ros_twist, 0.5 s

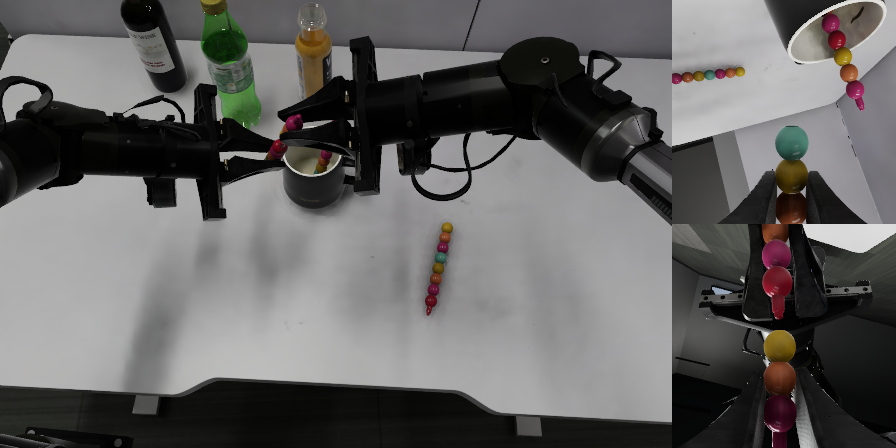R 317 60 286, 0 94 -33, -96 -9 -26, 15. L 339 99 197, 31 -82 -48, 94 17 31, 15. Camera 18 0 703, 43 3 -90, 7 -100 0

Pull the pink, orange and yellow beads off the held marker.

right_twist: {linear: {x: 0.000, y: 0.001, z: -0.007}, angular: {x: 0.00, y: 0.00, z: 0.00}}
right_gripper: {position: 0.000}
left_twist: {linear: {x: -0.001, y: -0.001, z: -0.001}, angular: {x: 0.00, y: 0.00, z: 0.00}}
left_gripper: {position: 0.000}
